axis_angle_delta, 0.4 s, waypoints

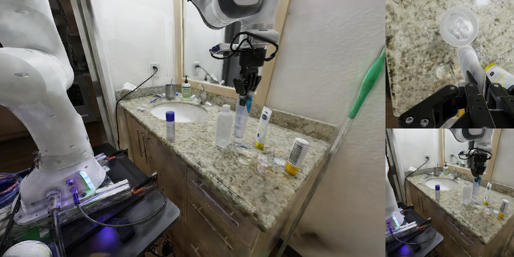R 469 -306 187, 0 0 -100, 99 -11 0, 11. Camera -23 -515 330, 66 60 -45, 68 -73 2

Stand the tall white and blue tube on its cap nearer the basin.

position: 9.2 4.6 -0.1; rotation: 0.00 0.01 1.00 24.6; gripper: 0.0
